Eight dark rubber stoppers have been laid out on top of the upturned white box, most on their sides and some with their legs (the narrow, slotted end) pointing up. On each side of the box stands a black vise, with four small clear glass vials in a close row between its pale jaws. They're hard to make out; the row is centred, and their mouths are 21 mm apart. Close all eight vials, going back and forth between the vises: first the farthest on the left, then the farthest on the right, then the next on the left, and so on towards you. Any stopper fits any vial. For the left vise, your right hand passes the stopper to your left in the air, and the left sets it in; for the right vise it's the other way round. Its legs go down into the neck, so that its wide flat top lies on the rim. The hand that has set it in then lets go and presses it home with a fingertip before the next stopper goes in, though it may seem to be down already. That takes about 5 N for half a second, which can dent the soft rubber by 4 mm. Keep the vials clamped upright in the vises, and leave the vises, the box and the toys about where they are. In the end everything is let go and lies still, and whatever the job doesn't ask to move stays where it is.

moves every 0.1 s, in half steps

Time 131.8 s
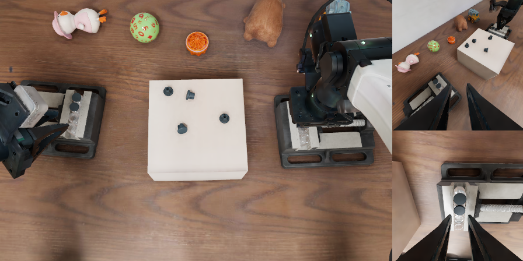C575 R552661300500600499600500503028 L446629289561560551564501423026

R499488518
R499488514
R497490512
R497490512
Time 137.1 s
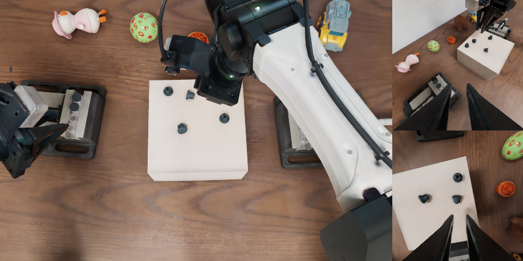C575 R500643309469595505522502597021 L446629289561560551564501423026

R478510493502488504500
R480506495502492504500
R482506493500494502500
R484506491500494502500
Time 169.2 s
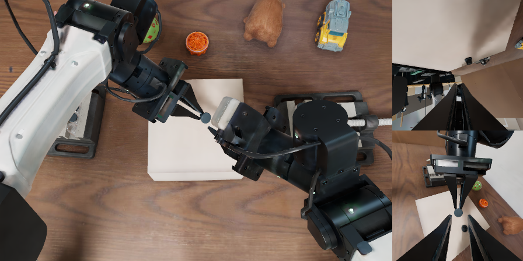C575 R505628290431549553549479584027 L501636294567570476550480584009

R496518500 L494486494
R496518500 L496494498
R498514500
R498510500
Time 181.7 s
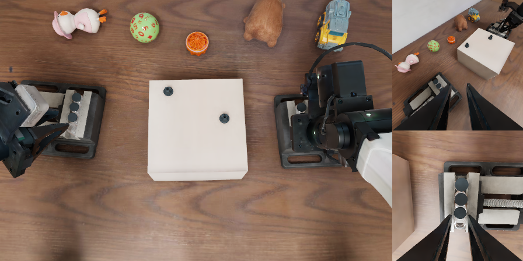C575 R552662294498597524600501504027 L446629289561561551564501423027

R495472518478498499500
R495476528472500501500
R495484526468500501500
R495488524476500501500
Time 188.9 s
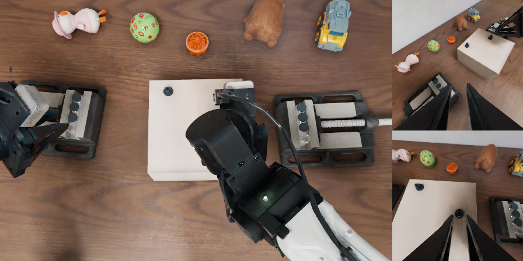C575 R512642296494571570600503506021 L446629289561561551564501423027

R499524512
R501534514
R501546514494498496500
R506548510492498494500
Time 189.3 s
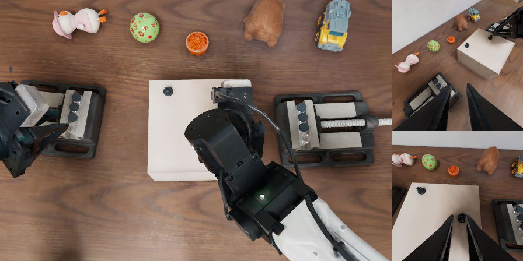C575 R511644298492569572600504506021 L446629289561561551564501423027

R508542508492498494500
R506532506492498496500
R506528504492498496500
R504526502492498496500
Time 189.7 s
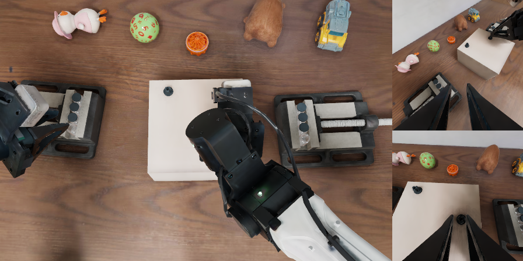C575 R511645299493569572600504506021 L446629289561561551564501423027

R504526502492498496500
R504526502492498496500
R504526502492498496500
R502518502494498498500
R500510502
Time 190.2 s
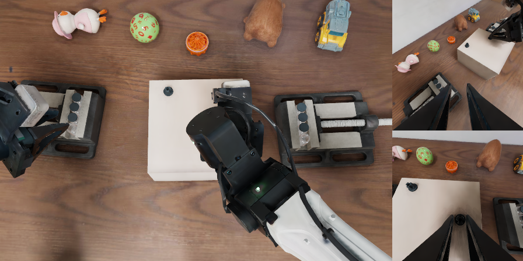C575 R511648299494571570600503506021 L446629289561561551564501423027

hold
hold
hold
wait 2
R500498502500500500495
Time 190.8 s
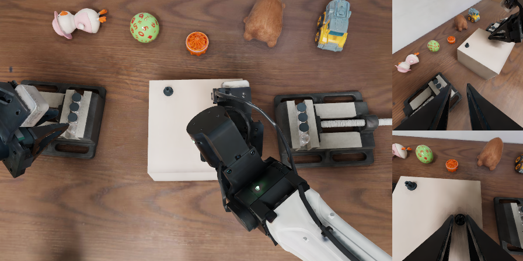C575 R511649299494572570600502507021 L446629289561561551564501423027

R500498502500500500495
R500496502500500500494
R498496500500500500494
R498496500500500500494
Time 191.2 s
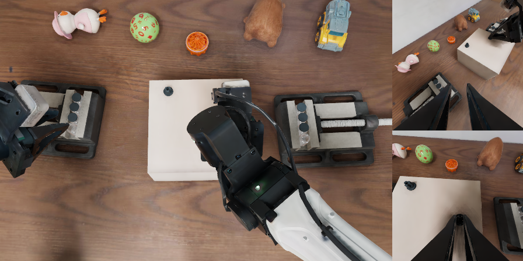C575 R512649299494572570600502507012 L446629289561561551564501423027

R498496502502500500495
R498496500502500500495
R500496500500500500495
R500496500500500500495
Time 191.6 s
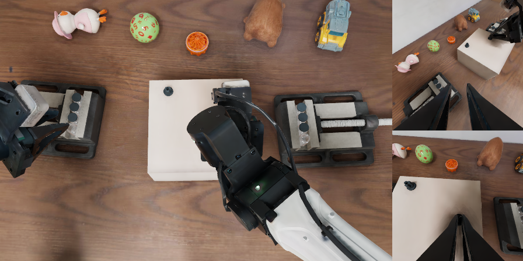C575 R512649299494572569600502507008 L446629289561561551564501423027

R498496502502500500495
R498496502502500500507
hold
R500496502
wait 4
R500490500
R500482500
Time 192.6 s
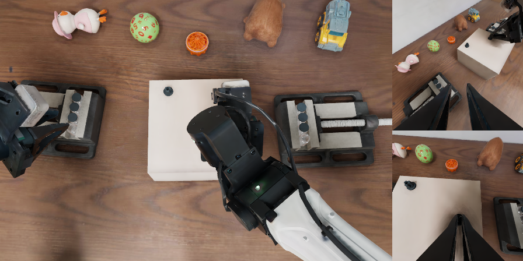C575 R512649299494572569600502507008 L446629289561561551564501423027

R500462502
R500442502502500502500
R492434504497500514500
R488436501491502526500
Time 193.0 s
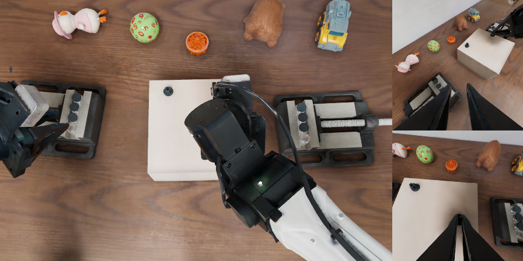C575 R512644299494574567600501507008 L446629289561561551564501423027

R478448497472506547500
R470460491457508564500
R455460486440514583500 L510498498502502498500
R443464477428518593500 L518496499504502496500
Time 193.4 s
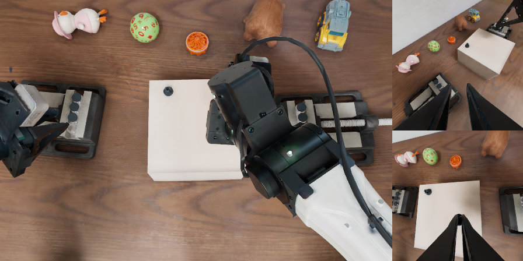C575 R511637299478584550596528496008 L446629289561560552564502423027

R433470475416522598500 L550492492510504492500
R429474469406524600500 L581486486515506487500
R429470465397526602500 L617476475519512473500
R429460465396526599500 L637476470518516461500
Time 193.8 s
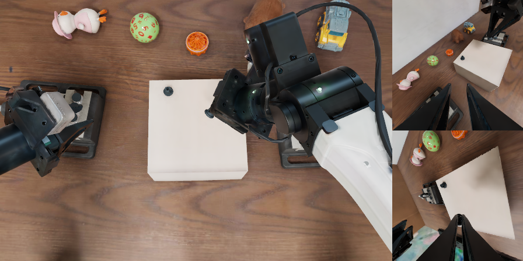C575 R505635296445582518573557461008 L460626290568547557558514420027

R431454465392526597500 L642484466506520452500
R435448465392524595500 L634490464494522450500
R445448470400520584500 L611498475486518457500
R455448472411516572500 L593506484480514465500
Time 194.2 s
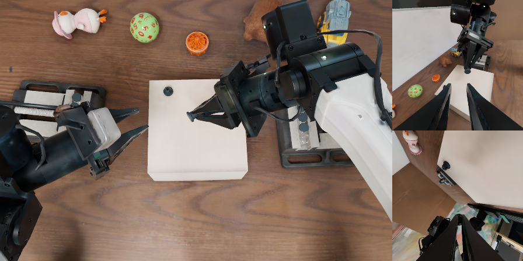C575 R497632293417556494541552425008 L482621287584523549547513413027

R467456479436510555500 L560518495477506477500
R479468481450506540500 L536522500479500487500
R491486480461502524500 L516516503484494495500
R499498482471500515500 L508512504490494498500
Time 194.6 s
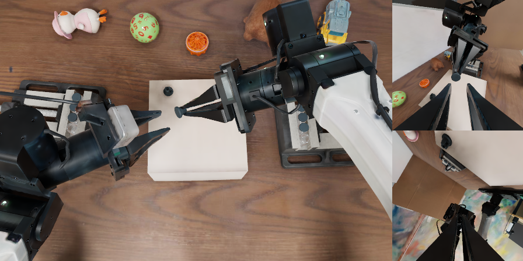C575 R493626292409539489530544415008 L488623286587520544545503411027

R501506486479500511500 L504508504494494500500
R503508488484500507500 L502510502494494500500
R503510488484500507500 L502508502496496502500
R503510488486500505500 L502508502496496502500
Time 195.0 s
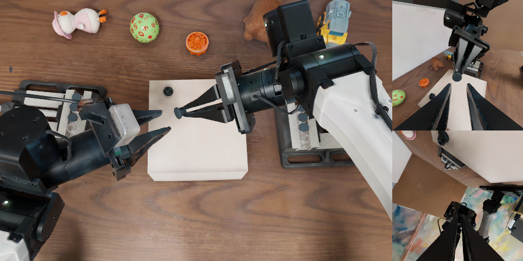C575 R493626291408537487528542414008 L488623286587520545546502411027

R502510492488500505500 L500506502
R500506494492500504500 L500506500
L500504500
L500504500
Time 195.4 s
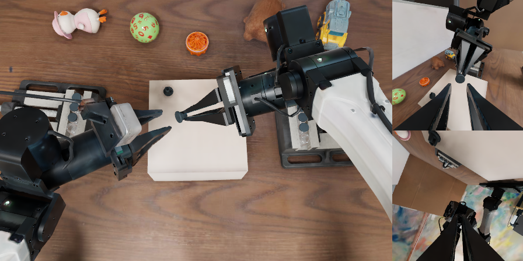C575 R493627290407534486528538412008 L488624287586521546547501412027

hold
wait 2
L502502500
L504502500
L512504503
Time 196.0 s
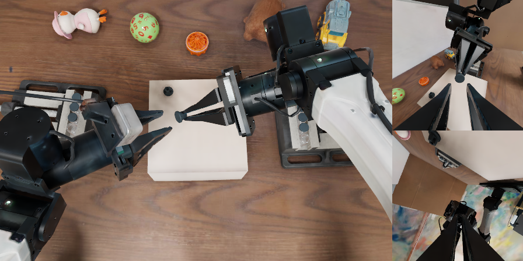C575 R493627290407534486528538412008 L489624287586522545546501411027

L516504505
L520502511
L519500513
L513498513
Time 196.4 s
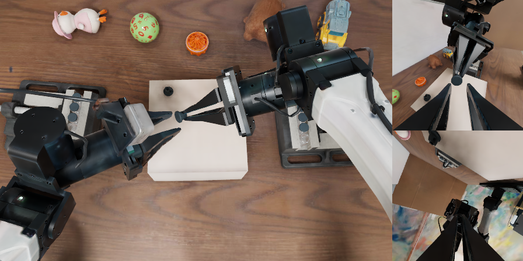C575 R493627290407534486528538412008 L492627287587523544546499411027

L509492512
L505488512506496498500
L504486510506498498500
L502486508
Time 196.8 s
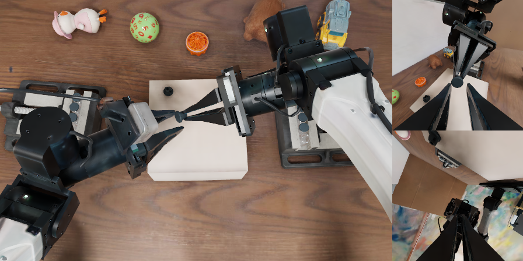C575 R493627290407534486528538412008 L493627288586523545547500412027

L502486506
L502486506
L502486506
L502486506
L502488506
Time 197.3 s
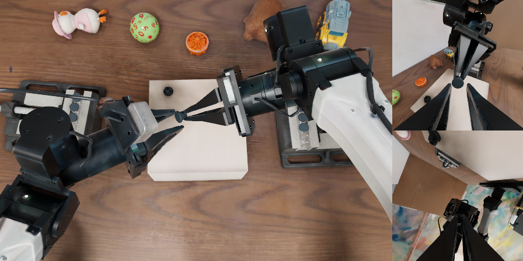C575 R493627290407534486528538412008 L493627288586522546547500412027

L502490504
L502490504
L500490504
L502490504
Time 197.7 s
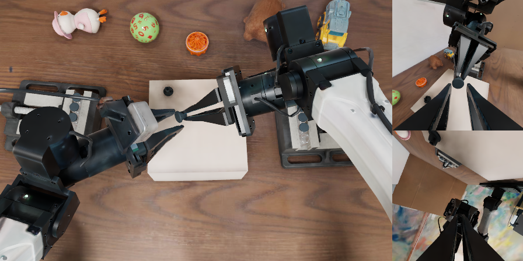C575 R493627290407534486528538412008 L493626288586522546547500412027

L502490504
L500494502
hold
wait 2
L500498500500500500495
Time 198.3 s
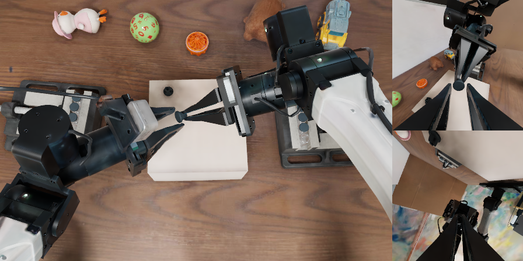C575 R493627290407534486528538412008 L493625288586522546547501412026

L500498500500500500495
L500498500500500500494
L500500500500500500494
L500500500500500500494
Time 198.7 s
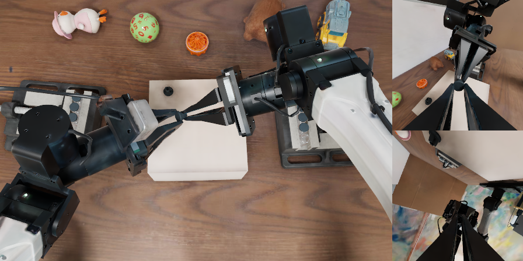C575 R493627290407534486528538412008 L493625288586521546547501412017

L500500500500500500494
L500500500500500500494
L500500500500500500494
L500500500500500500495
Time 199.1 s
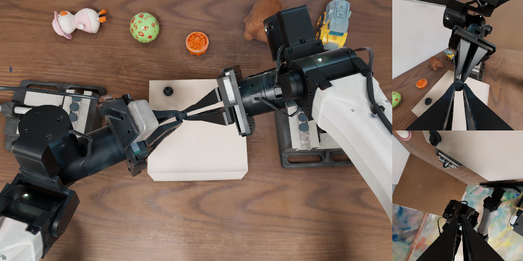C575 R493627290407534486527538412008 L493625288586521546547501412015

L500500500500500500495
L500500500500500500507
hold
hold
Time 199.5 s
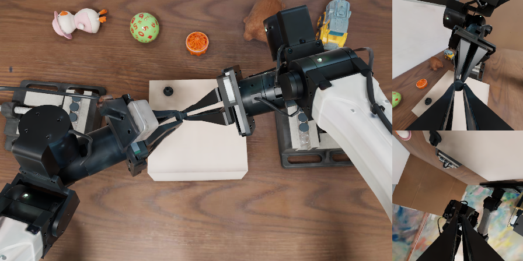C575 R493627290407534486527538412008 L493625288586521546547501412015

hold
R500500500500500500514
R500500500500500500514
R500500500500500500508
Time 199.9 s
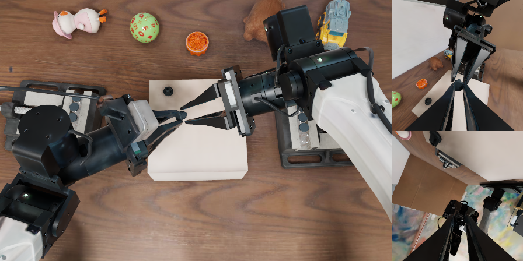C575 R493627290407534486527538412021 L493625288586521546547501412015

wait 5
R506500502 L496500498
R510500502 L494498498
R526500507512498501500 L478500495494494502500
R539498514522498501500 L462502492488488505500
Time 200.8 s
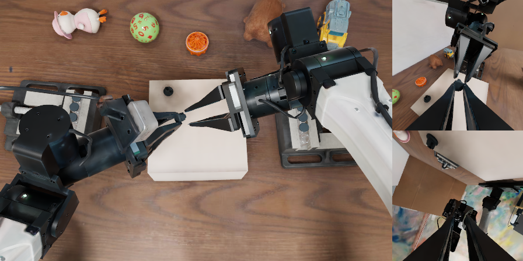C575 R496628290407535486528537411021 L492627288585525546548498412015

R555496516552496500500 L432506499473472513500
R563496517578492499500 L413510510463458520500
R576496505604486493507 L389516525452440534500
R584490500627482488507 L370524536444430544500
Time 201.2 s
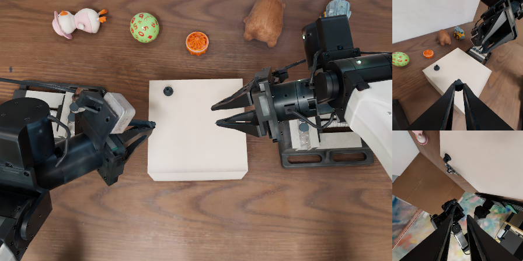C575 R507630292408539496530563428026 L478632286569552550567480429015

R590486498639476478500 L356532544438426551500
R592490498641472470500 L350540547433426557500
R592496500640468460500 L350552541431432559500
R592498500640466452500 L350554535431438561500
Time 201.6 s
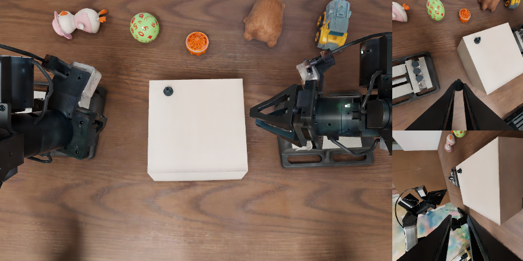C575 R523629291413547516545588484027 L457638291532587537592481466015

R592498500635462444500 L367562528444450554500
R594498498631460436500 L383568523456462546500
R594498500625456427500 L414572508471476533500
R594500498620454421500 L438570501483486521500
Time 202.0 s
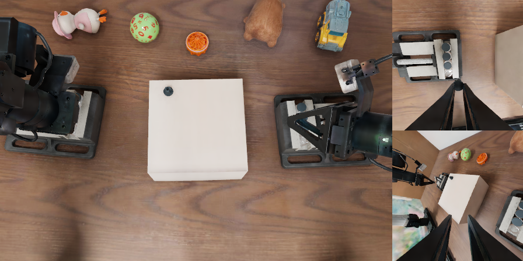C575 R538628291424556535565563542027 L442649296507598518599495487015

R586500500604456422500 L462552498491492512500
R576500499589458426500 L477544487492494508500
R556498500569466441500 L485542475490496504500
R540496500550472454500 L487540473488498503500
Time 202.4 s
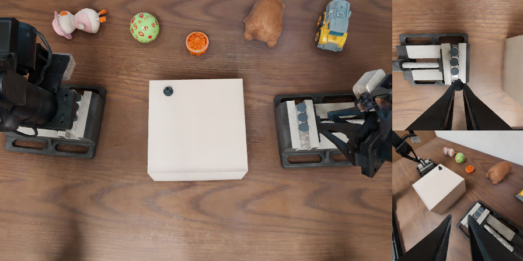C575 R549629290436561546568517571027 L439652298504598520599498488015

R522494501533482471500 L489536473488498503500
R512494501521490483500 L489532475490498502500
R506492500512494491500 L489532475490498502500
R504490502508498492500 L491530476490498502500
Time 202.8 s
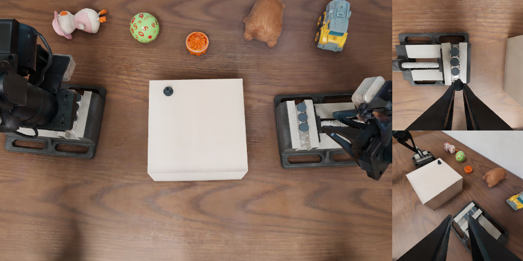C575 R551629290438563548564506576027 L439653298504598519599498489015

R504490502508498494500 L491530476490498502500
R504490502506500496500 L493522482492498502500
R502490502 L495514488
R502494502 L496506494
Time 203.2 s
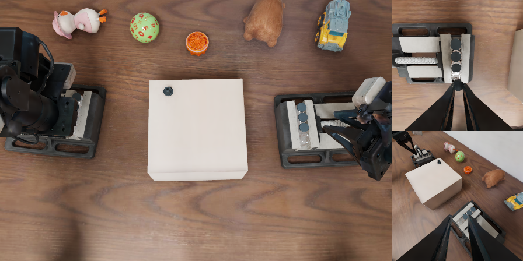C575 R551629290439562549564503577027 L438656295503599515599498490015

R502496502
hold
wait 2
L500504500
L498508502
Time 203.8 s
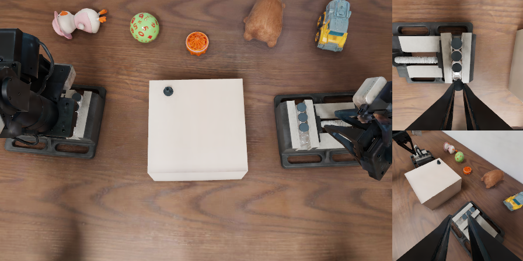C575 R551628290439562549564502577027 L437656295503599516599499490015

L498514500
L498516500
L498516498
L498510498
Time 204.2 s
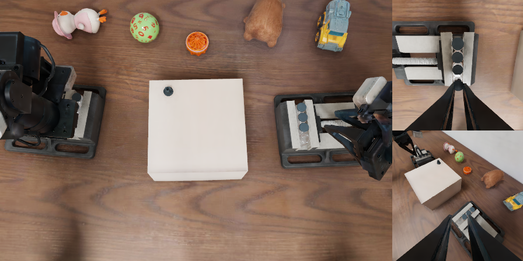C575 R551628290439562549564502577027 L437658295503599516600499490015

L500506498
L500504500
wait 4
L500502500
L500506500
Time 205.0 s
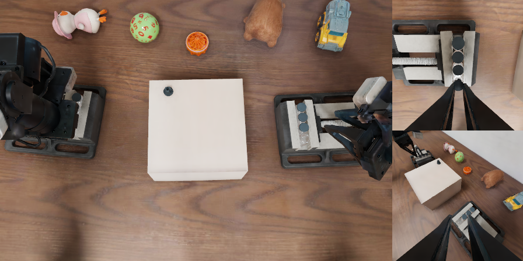C575 R551628290439562549564502577027 L437659295503599516600499490015

L500508500
L500508498
L500508500
L502506500
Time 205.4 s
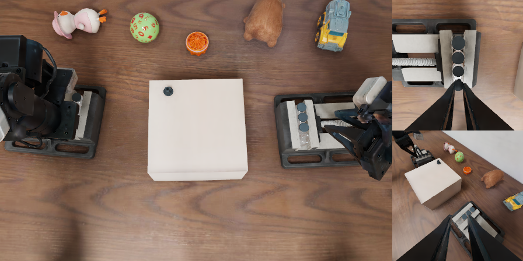C575 R551628290439562549564502577027 L437661295503599515599499490015

L502504500
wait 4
L500502500
L502504500
L502506500
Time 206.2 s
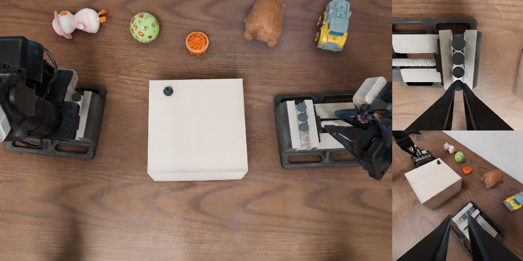C575 R551628290439562549564502577027 L437661295503599516599499490015

L500506498
L502504498500500500514
L502502500500500500513
L500500500500500500506
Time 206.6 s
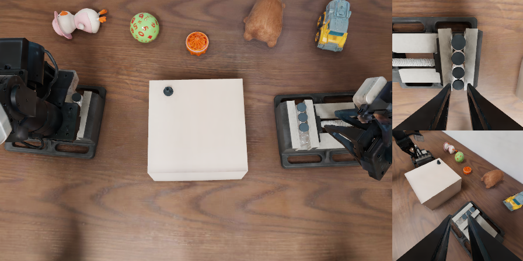C575 R551628290439562549564502577027 L437662295503599515599499490028

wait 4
L502498500
L500490500498500500500
L500482500496500502500
L502480504486500503500
L505476516482502505500
